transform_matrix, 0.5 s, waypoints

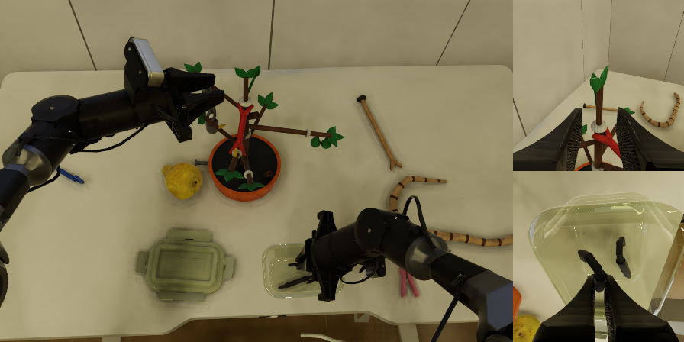R 276 -104 57, 10 39 -91, -99 3 -10, 7. L 464 57 295, 44 -88 -16, -89 -45 1, 29. Camera -2 0 855, 50 -2 -86, 1 -100 3
right matrix: 0.013 -0.995 0.102 0.276 -0.919 0.029 0.394 -0.104 -0.394 -0.098 -0.914 0.057; gripper: 0.007
left matrix: 0.083 -0.893 0.443 0.464 -0.143 -0.451 -0.881 0.057 0.986 0.010 -0.165 0.295; gripper: 0.029

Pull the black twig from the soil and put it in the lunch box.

right matrix: -0.014 -0.997 0.074 0.272 -0.913 0.043 0.406 -0.101 -0.408 -0.062 -0.911 0.032; gripper: 0.001
left matrix: 0.090 -0.896 0.435 0.464 -0.148 -0.444 -0.884 0.057 0.985 0.015 -0.172 0.295; gripper: 0.030
